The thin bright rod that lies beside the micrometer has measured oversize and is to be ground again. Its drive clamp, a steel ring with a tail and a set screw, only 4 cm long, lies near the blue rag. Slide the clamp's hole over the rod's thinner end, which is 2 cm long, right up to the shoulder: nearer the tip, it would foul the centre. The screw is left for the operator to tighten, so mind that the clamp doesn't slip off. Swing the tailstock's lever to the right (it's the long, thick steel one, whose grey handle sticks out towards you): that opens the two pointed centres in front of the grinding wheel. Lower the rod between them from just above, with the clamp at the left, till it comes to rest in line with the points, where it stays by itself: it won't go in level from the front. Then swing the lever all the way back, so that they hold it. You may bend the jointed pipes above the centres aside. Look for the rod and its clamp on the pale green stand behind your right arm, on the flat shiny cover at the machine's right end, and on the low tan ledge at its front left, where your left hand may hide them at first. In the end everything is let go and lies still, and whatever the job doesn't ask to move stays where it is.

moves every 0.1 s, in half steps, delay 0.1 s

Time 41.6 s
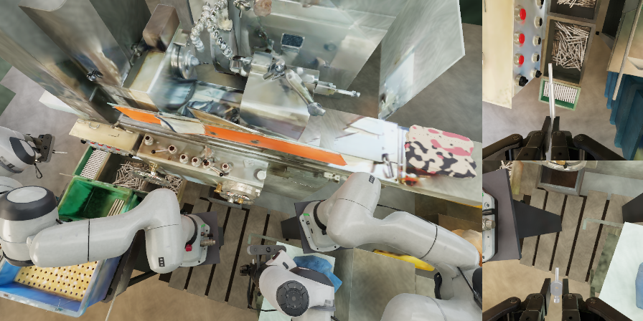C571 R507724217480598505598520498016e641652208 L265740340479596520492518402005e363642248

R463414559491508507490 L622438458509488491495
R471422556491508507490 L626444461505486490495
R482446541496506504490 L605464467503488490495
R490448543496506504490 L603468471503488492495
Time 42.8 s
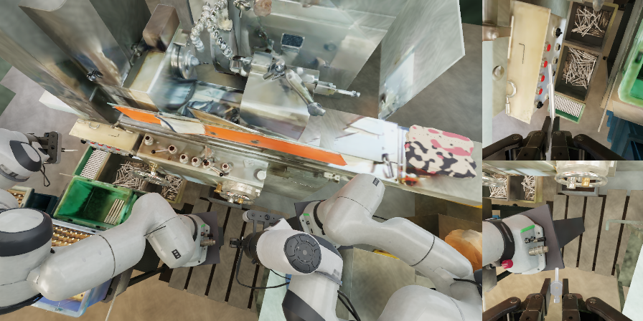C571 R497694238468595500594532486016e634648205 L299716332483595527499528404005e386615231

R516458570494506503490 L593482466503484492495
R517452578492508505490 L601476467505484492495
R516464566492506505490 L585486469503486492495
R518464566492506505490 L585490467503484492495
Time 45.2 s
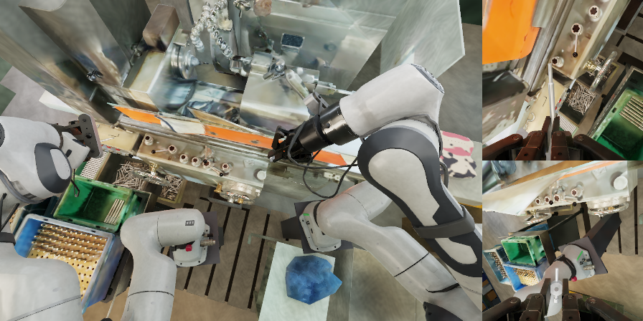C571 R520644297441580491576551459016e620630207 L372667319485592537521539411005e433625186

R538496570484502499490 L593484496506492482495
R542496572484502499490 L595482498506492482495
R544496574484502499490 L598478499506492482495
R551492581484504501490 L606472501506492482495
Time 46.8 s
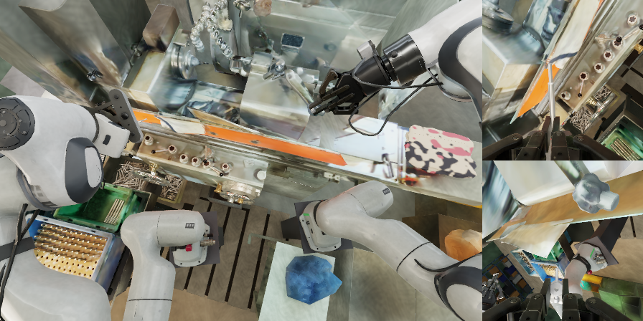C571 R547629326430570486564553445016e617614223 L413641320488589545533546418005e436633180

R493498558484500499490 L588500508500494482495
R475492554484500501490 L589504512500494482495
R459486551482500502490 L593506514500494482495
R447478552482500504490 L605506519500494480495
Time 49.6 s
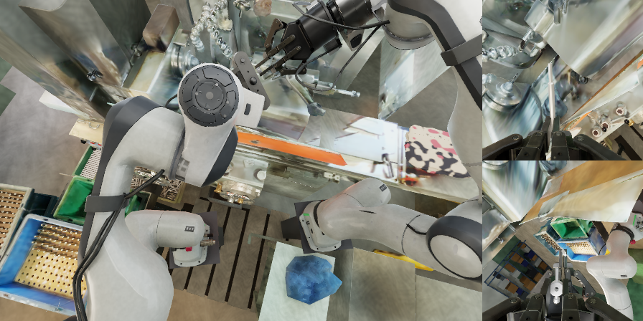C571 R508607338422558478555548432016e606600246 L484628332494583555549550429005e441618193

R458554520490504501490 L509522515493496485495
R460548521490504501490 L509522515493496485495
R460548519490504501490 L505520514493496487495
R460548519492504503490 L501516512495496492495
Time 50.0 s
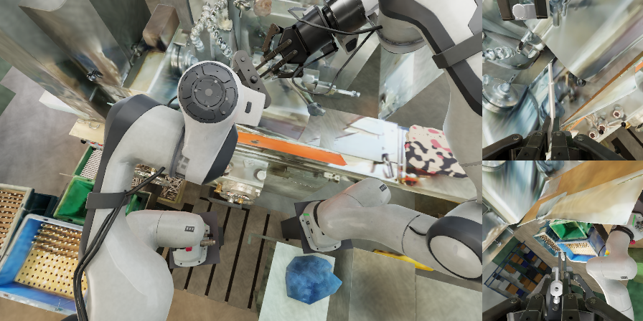C571 R507610339422558478555547431016e606600246 L486629333497584554551548429005e441617194

R462546519492504503490 L497510506497498494495
R464542517492502503490 L498504500
R468538517492502503490 L498500496
R468536517492502503490 L501498492
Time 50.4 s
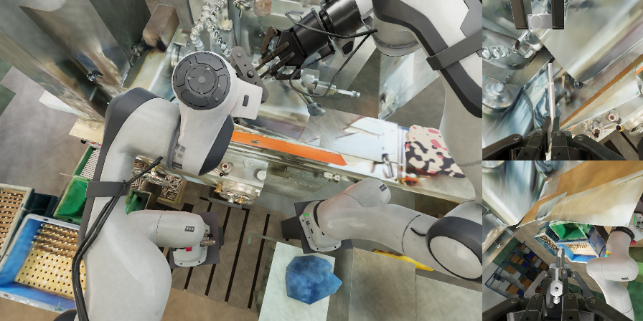C571 R506611339422558478555547431016e606600246 L486631335499586552554544428005e441615196

R468534517492502503490 L501500492
R470534517492502501490 L501500492
R473532516494502501490 L499500494
R479524514 L497500494
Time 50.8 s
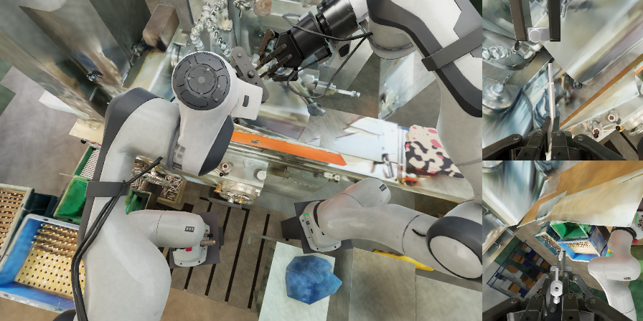C571 R504614339421557477554546429016e606600247 L486631335499586552554544428005e441616196

R487512511 L496500496
R495502506 L496500496
R502494502 L496500498
R504490500
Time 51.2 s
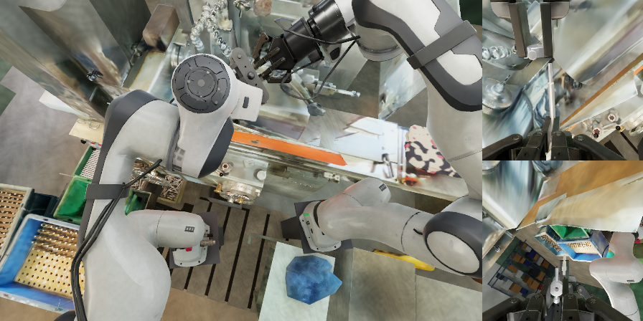C571 R502617341421556476553545428016e605599248 L486631334499585552554544428005e441616195

R504490498
R504490498
R504492498
R504496498
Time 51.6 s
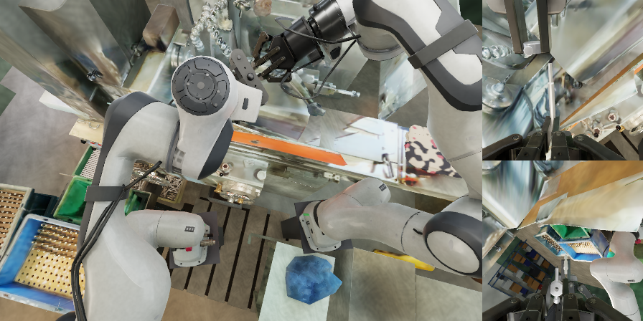C571 R502616341421556477553545428016e605599248 L486631334499585552554545428005e441616195

R504498498
R502500496
R502502496
R502502496
R502508496
R503514494
R503514494
R503520494
R503526494
R503526494
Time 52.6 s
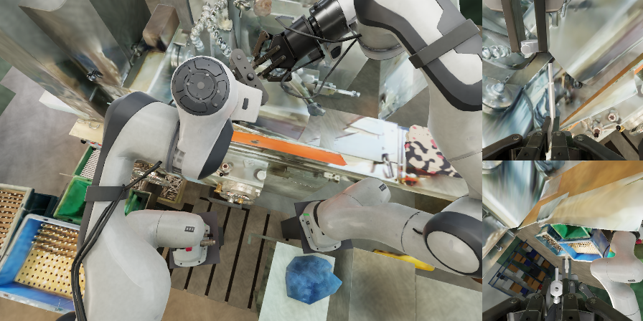C571 R502616341421556477553545429016e605599248 L486631334499585552554545428005e441616195

R503528494
R503530494
R503526494
R502522496
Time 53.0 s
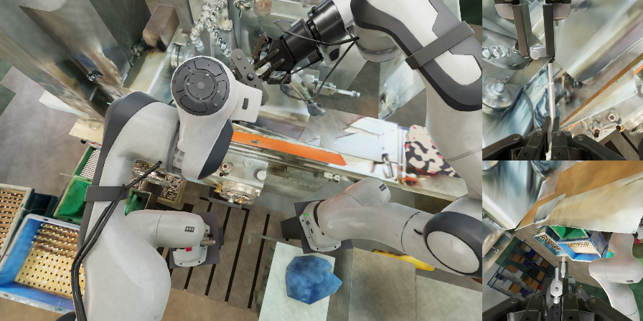C571 R502618341421556476554544428016e605599248 L486631334499585552554545428005e441616195

R502516496
R502512498
R502512498
R502512498
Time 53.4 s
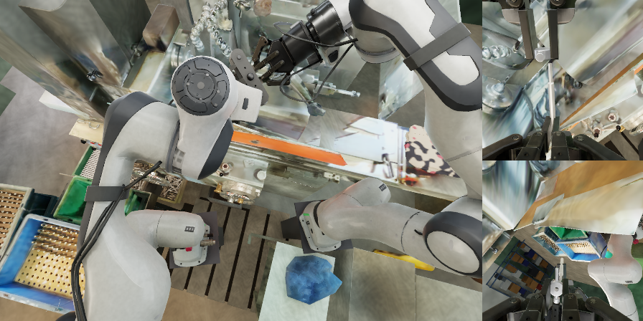C571 R502619341421556475554544428016e605599248 L486631334499585552554545428005e441616195

R502510496
R503508494
R502504496
hold
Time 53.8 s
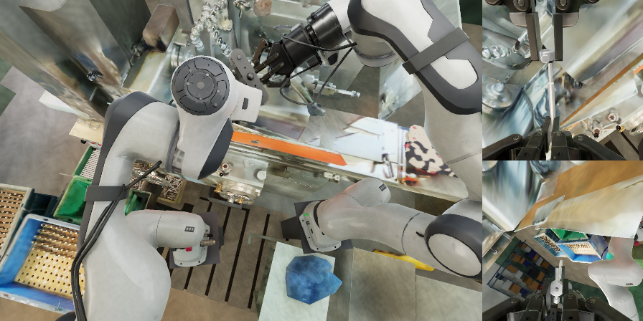C571 R502621340421556476553545428016e605600247 L486631334499585552554545428005e441616195

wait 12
R498500504
R495502506
R494502505
R491502507
R493502507
R494502505
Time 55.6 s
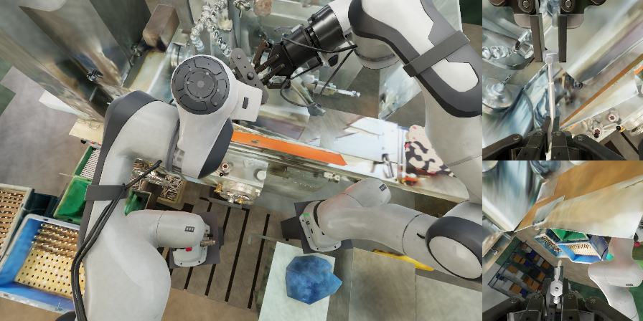C571 R502621340421556477553545428016e606600247 L486631334499585552554544428005e441616195

R495500506
R495500506
R495500506
R495500506
R496498504
R496496502
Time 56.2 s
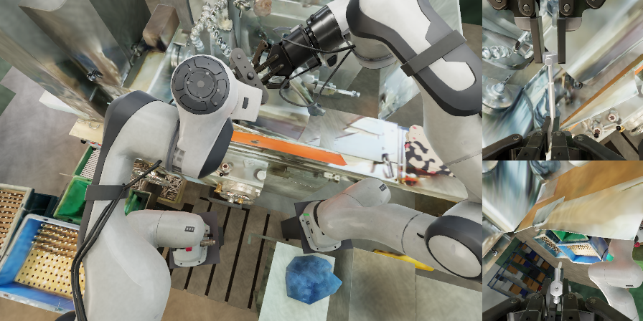C571 R502622341421557477553545428016e605600247 L486631334499585552554544428005e441616195

R498494502
R498494500
R498496500
hold
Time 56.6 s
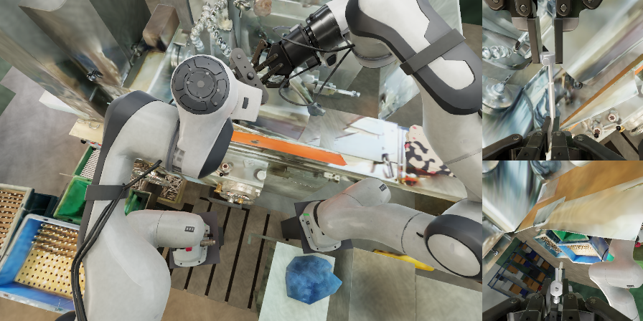C571 R502621341421556477553546429016e605600247 L486631334499585552554544428005e441616195

hold
hold
hold
R500500496
R500500496
R502500496
R502500496
R502500496
R502500496
R502500496
R502500496
R502500496
R502500496
R502500496
R502500496
R502500496
hold
hold
R502502498
R502502498
R502502498
R502502498
R502502498
R502502498
R502502498
R502502498
R502502498
R502502498
R502502498
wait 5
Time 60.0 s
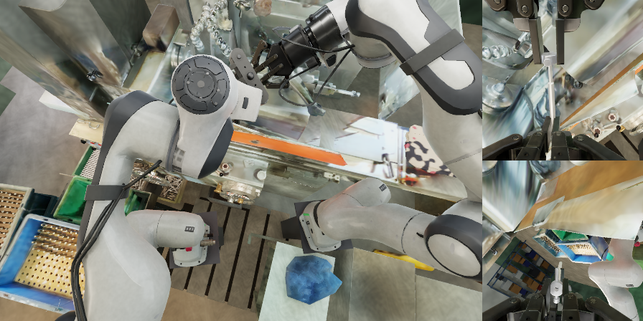C571 R502621340421556476553545429016e605600247 L485631334499585552554545428005e441616195

hold
R500500500
hold
hold
hold
hold
hold
R498502502
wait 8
R498500504
hold
hold
R496502502
R494504501
R494504499
R496502500
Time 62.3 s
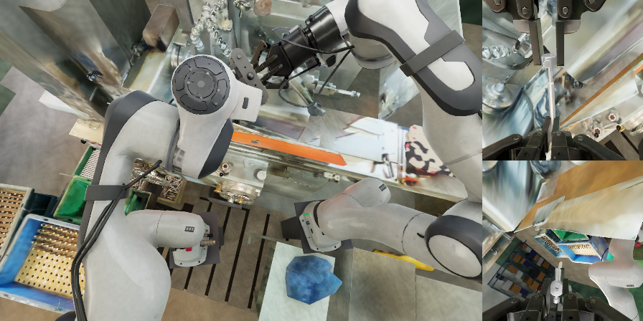C571 R501622340421556477553545429016e605600247 L486631334499585552554545428005e441616195

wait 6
R494502499
R490504499
R488506497
R486508497
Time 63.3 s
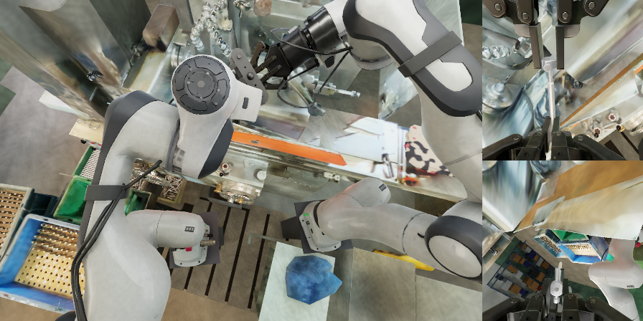C571 R500622340421557477553546429016e605600247 L486631334499585552554545428005e441616195

R486508495
R484508495
R484506495
R484506495
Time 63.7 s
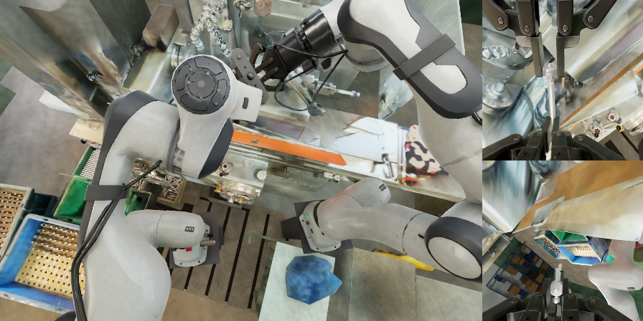C571 R499623339421557477554545429016e605600247 L486631334499585552554545428005e441616195

R488504495
R492502497
R496500498
hold
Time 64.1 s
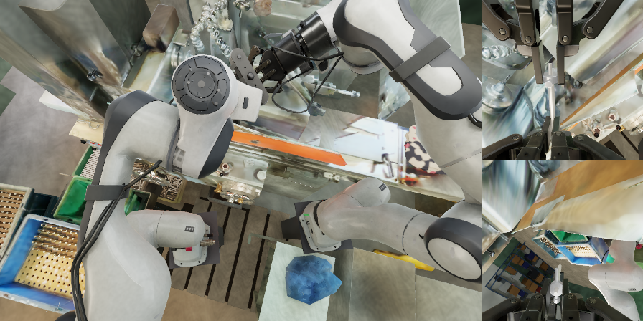C571 R497624339421557477554545429016e605600247 L486631334499585552554545428005e441616195

hold
hold
hold
hold
hold
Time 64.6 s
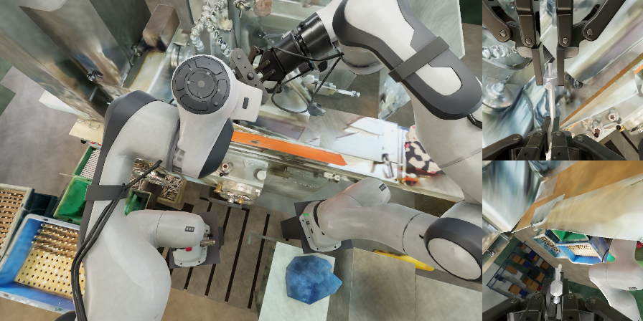C571 R497624339421557477553545429016e605600247 L486631334499585552554545428005e441616195

R500498500500500500514
R500498500500500500508
R500498500500500500508
hold
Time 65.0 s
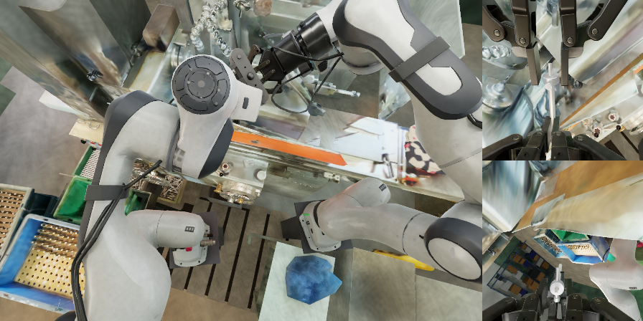C571 R497624339421556477553545428024e605600247 L486631334499585552554545428005e441616195

hold
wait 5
R500500500500500500526
R502500500500500500526
R514492505500500500524
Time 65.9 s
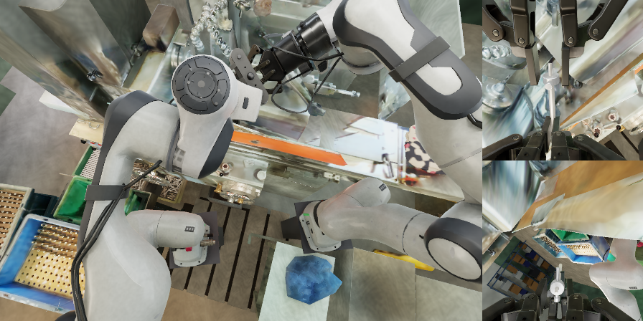C571 R497624339421556477553545428038e605600247 L486631334499585552554545428005e441616195

R527484510500500500512
R553472519502498498500
R576464523505494494500
R569472516505494492500
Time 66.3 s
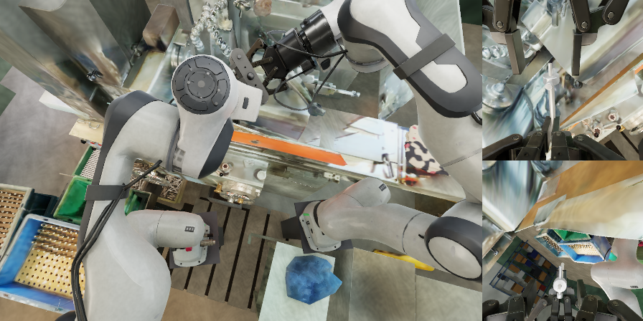C571 R500622340420555477552546428050e605600247 L486631334499585552554545428005e441616195

R575486513515486485505
R578500509524478478505
R586508507532468473509
R593508510537464469505
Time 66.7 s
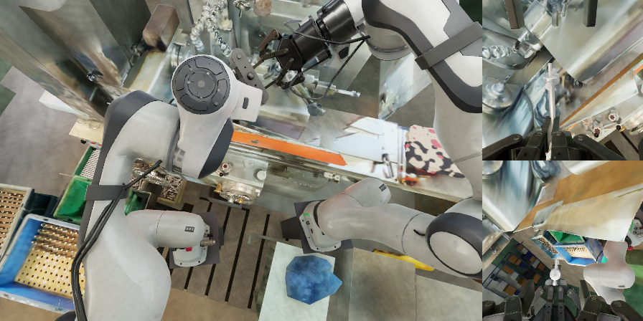C571 R509618341424560477558547434055e606600248 L486631334499585552554545428005e441616195

R595510514537464467509
R595512516537462467505
R593512518537462467509
R593514520537462465500
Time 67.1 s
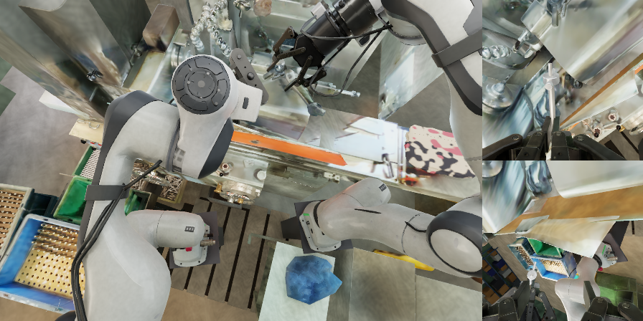C571 R522619341436574478573550453065e607600248 L486631334499585552554545428005e441616195

R591514520535462465508
R591514518535462465500
R587520516533460465507
R583524511531460465500
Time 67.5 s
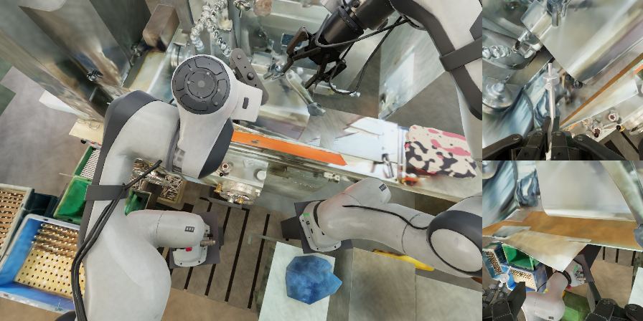C571 R534620342450585484586545475073e607600248 L486631334499585552554545428005e441616195

R580532505527458464505
R576538499525458462500
R573546494523456462500
R571552488523456462500
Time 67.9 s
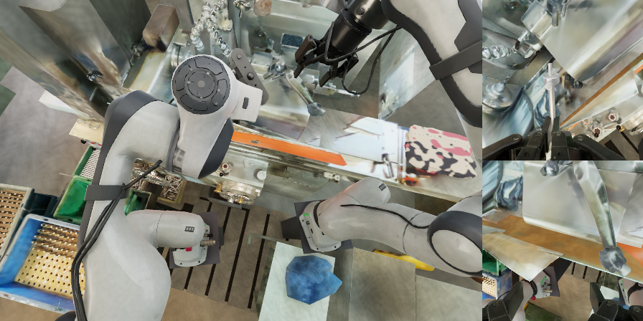C571 R545625344469594490595531500078e607600248 L486631334499585552554545428005e441616195

R568562484521454462500
R568570480519454462500
R564578479517458463500
R560584483517460467500
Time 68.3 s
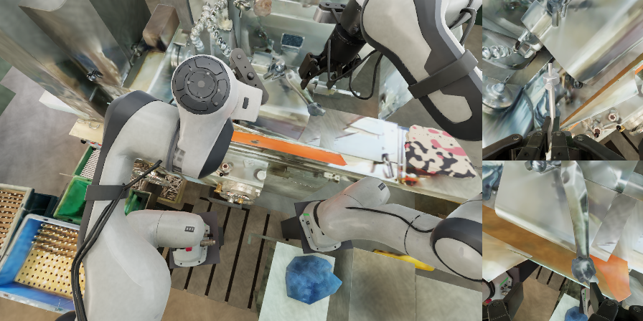C571 R551632343485599493597516519078e608601246 L486631334499585552554545428005e441616195

R547594488514468475500
R539602491512476481500
R533580493509484487500
R529578492507488491500
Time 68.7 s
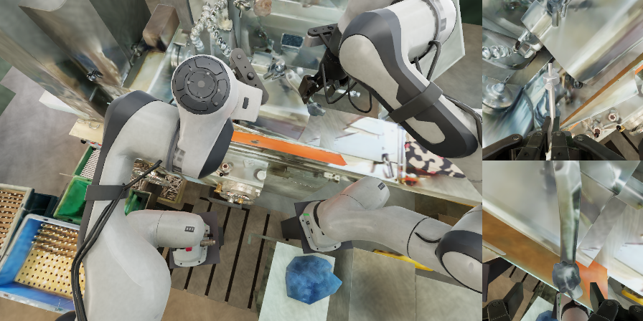C571 R555644342496600497595505531078e611603242 L486631334499585552554545428005e441616195

R525578494507490493500
R524560496507492493488
R524542498507492493488e506512474
R526520498505494494460
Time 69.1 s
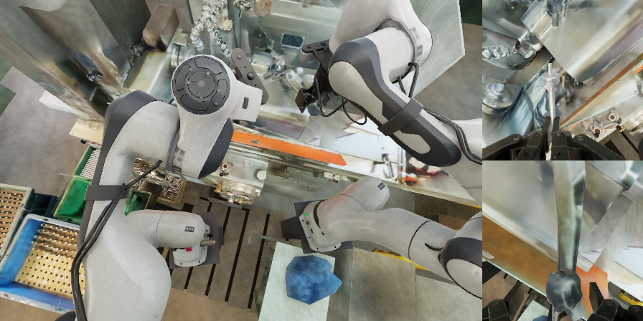C571 R555654342497600497594504533072e613604240 L486631334499585552554545428005e441616195

R526506500505494494460
R526502500505494494460
R514504495502494496460
R522506500502488496460
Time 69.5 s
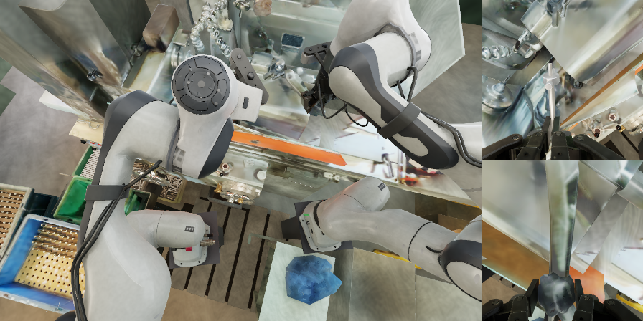C571 R557655342498600499594502533044e613604239 L486631334499585552554545428005e441616195

R534506507502480496460
R555506519502470496460
R574506530502464496490
R583506539500458496490
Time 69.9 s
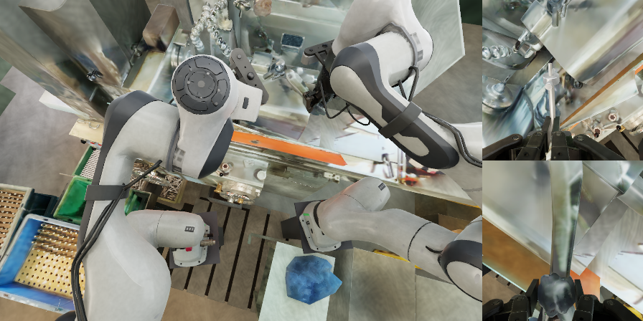C571 R559655343498600500591502541044e614605238 L486631334499585552554545428005e441616195

R583506543500460496490
R565506534498470496490
R558506531496474496490
R552506529497476494490
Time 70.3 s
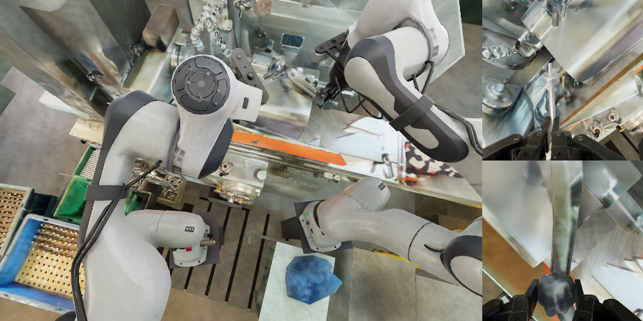C571 R568655349497600502583502556044e615605239 L486631334499585552554545428005e441616195

R550508528497478494490
R546508526495480492490
R544508526495482492490
R542508524493484491490
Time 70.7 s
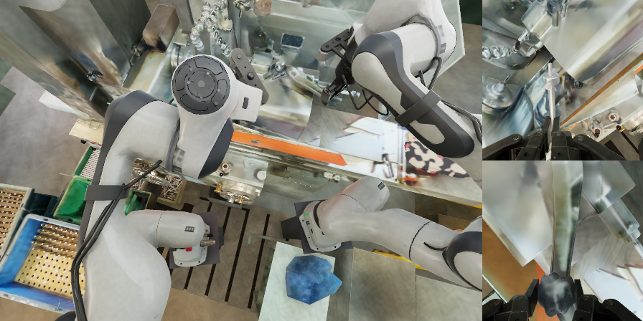C571 R572655352496600503577502563044e617605240 L486631334499585552554545428005e441616195

R538508521493486489490
R535508517493488489490
R533508515493490489490
R527508510493494489490
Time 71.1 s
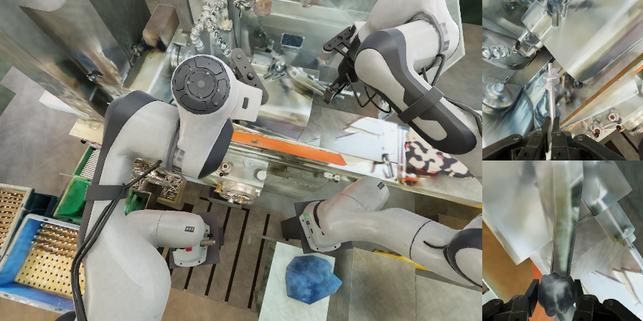C571 R573655353495600503575502566044e617605241 L486631334499585552554545428005e441616195

R523508508493496489490
R522508504493498489490
R520508502493500489490
R520508502493500489490
R520508502493500489490
R520508502493500489490
R520508502493500489490
R520508502493500489490
R520508502493500491490
R520508502495500492490
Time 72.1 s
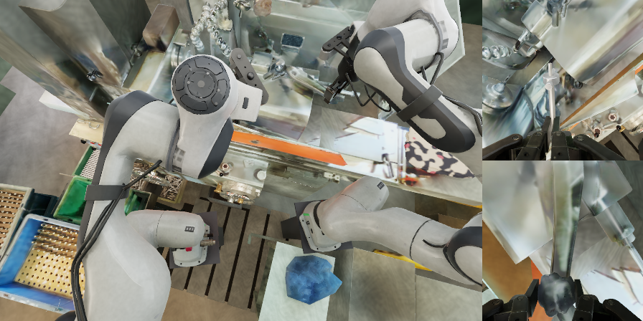C571 R573655353497600502574501567044e617605242 L486631334499585552554545428005e441616195

R520508502497502494490
R518506504496502496490
R518506504
R518506504
R518506504
R518506504
R518506504 Le498500500
R518506504 L498498504500496496495e494498501
R518506504 L495494510503492490495e488496505
R518506504 L492492517504484482495e479492508
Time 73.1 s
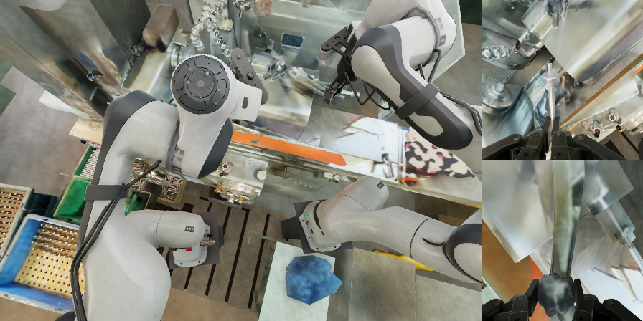C571 R573655353498600501574501567044e617604243 L485631335499585553554544429005e440616195

R518506504 L490492523502478474495e469488513
R518506504 L489494529501472466495e458482520
R518506504 L491496535499468460495e448478526
R518506504 L488498541498464456495e441476533
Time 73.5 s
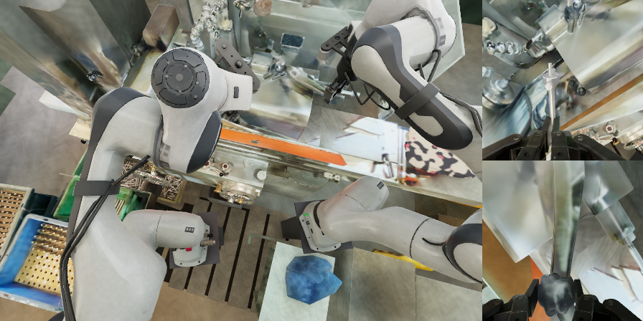C571 R573655353498600501574501567044e617604243 L483628338504584555567538437005e438615196

R518506504 L486500547496460451495e437474537
R518506504 L483502553494456449495e434474542
R518506504 L483506557493452447495e434474546
R518506504 L483512561491448445495e433474550
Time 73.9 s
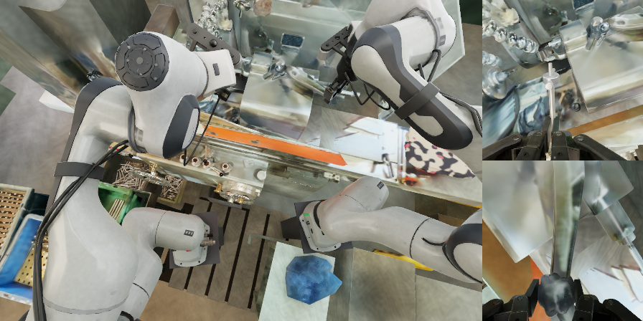C571 R573655353498600501574501567044e617604243 L479627345515582555586517453005e431612201

R518506504 L482518565487446443495e435476553
R518506504 L482526567485444440495e437478557
R518506504 L482532567483442440495e441478559
R518506504 L484538567481440442495e442480561
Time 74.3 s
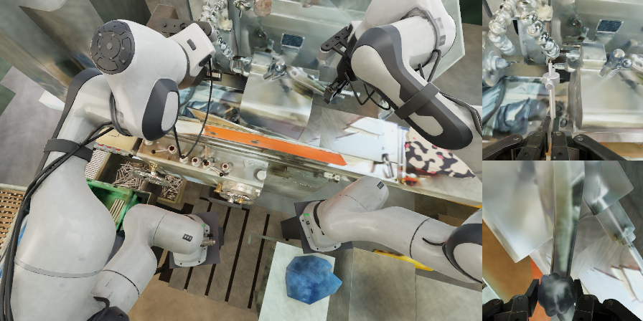C571 R573655353498600501574501567044e617604243 L475629355524579556597486479005e422608208

R518506504 L486542567477440442495e446482562
R518506504 L490546565477440444495e452484564
R518506504 L490550565475440446495e456484564
R518506504 L493556562474442450495e462486565
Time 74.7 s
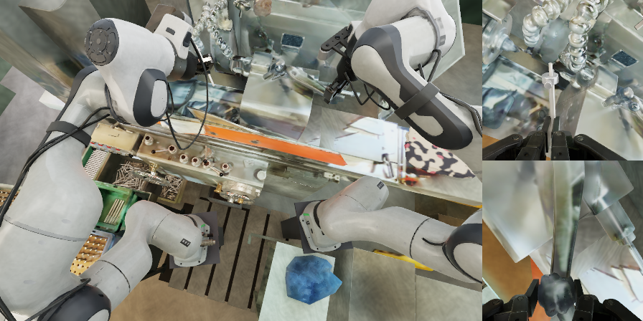C571 R573655353498600500574501567044e617604243 L471635366531577556589455512005e415606217

R518506504 L493558558474444452495e466488563
R518506504 L495558554474444454495e471490560
R518506504 L496558550476446458495e475492556
R518506504 L498556544477450462495e477494552
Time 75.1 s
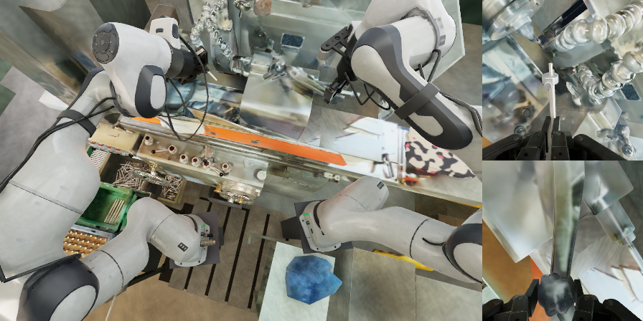C571 R573655353498600500574501567044e617604243 L468644375535576555566438543005e410604225

R518506504 L501552540479454464495e482494549
R518506504 L503548534481458468495e484496545
R518506504 L501544530482462472495e489496539
R518506504 L504538524484468477495e491496533
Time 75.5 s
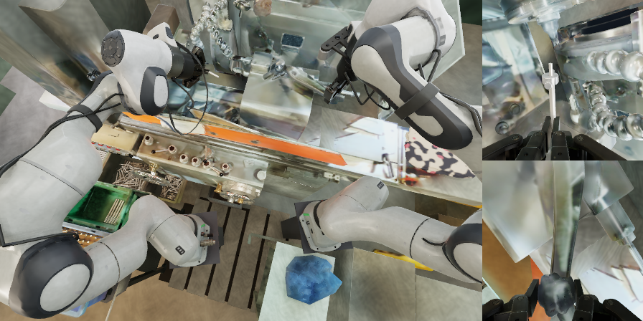C571 R573655353498600500574501567044e617604243 L467653382537575555541434563005e407603232

R518506504 L504530518488472481495e494498528
R518506504 L507522515491478487495e494498522
R518506504 L507514509495486492495e495500514
R518506504 L510506503496492496495e497500510
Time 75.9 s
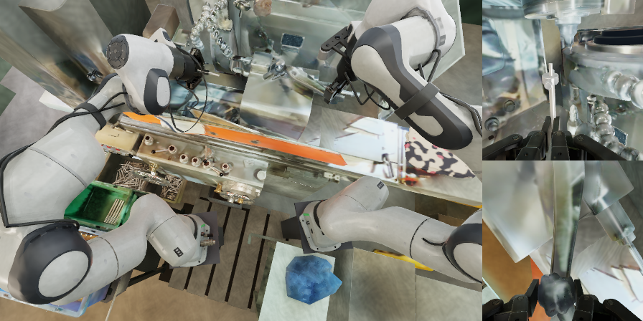C571 R573655353498600500574501567044e617604243 L466658385537575555524436573005e407602236

R518506504 L508500501
R518506504 L508498499
R518506504 L510498499
R518506504 L510498499
